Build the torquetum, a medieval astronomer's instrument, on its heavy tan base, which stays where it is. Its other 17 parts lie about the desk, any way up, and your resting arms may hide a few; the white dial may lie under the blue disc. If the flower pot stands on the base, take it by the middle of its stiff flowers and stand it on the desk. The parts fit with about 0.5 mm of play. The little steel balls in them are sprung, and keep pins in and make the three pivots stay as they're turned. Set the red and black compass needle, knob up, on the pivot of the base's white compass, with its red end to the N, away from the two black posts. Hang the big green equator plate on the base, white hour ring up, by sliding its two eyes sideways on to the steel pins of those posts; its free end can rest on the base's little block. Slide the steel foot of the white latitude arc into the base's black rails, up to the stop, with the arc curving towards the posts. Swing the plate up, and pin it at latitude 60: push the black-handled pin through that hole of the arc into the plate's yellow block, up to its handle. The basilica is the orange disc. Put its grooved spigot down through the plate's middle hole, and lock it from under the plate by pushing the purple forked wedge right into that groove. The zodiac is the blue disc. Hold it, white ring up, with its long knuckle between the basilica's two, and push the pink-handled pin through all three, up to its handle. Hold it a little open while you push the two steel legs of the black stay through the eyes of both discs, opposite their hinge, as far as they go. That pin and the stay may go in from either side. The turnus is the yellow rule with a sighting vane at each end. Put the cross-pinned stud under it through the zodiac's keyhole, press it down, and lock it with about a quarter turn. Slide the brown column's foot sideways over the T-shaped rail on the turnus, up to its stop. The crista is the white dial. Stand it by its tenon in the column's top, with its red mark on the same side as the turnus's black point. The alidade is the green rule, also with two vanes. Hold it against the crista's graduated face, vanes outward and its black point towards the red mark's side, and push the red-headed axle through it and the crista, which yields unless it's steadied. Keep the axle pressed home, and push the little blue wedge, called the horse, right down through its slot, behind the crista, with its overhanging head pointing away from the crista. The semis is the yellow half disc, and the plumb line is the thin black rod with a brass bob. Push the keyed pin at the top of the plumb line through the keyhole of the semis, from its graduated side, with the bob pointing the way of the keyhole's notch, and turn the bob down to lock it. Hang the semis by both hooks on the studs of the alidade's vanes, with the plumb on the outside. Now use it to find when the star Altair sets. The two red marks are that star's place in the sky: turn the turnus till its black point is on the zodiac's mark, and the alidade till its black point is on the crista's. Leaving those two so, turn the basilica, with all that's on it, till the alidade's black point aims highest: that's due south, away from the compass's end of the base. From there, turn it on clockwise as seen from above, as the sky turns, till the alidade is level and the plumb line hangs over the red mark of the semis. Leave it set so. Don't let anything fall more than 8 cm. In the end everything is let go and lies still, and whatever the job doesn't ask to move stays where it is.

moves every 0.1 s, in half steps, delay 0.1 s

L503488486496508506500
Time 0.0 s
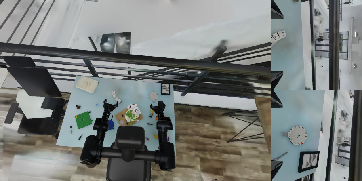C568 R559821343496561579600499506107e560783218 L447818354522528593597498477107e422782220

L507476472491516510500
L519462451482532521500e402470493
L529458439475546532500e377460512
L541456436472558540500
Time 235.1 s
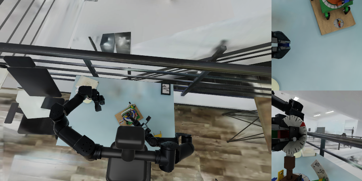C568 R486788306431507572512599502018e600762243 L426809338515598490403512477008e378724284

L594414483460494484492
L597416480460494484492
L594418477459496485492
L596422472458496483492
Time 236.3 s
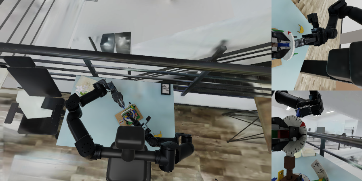C568 R486788306431507572512599502018e600762243 L478771319546551427412513454008e397727300

L513510478
L508508487
L502504493
hold
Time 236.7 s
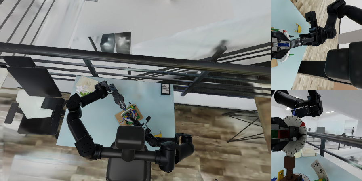C568 R486788306431507572512599502018e600762243 L480773315546548426412512454008e397727300

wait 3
L497504503497502499492
L495506504497504497492
L499504503
hold
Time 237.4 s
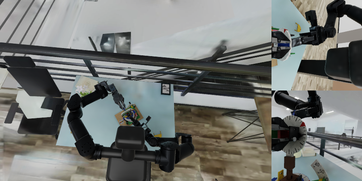C568 R486788306431507572512599502018e600762243 L479774315545547424412512455008e398728300

L503502501
L504506501
L504508501
L503508501e506490506
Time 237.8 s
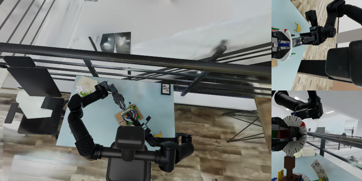C568 R486788306431507572512599502018e600762243 L480775315545547424412513455008e398729300

L503508501e506488506
L500508500
L501506502
L501506502
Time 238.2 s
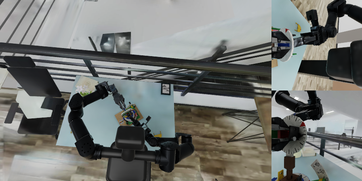C568 R486788306431507572512599502018e600762243 L480776315545547424412513455008e400728301

L502506499
L502508499
L500506500
Le501492504
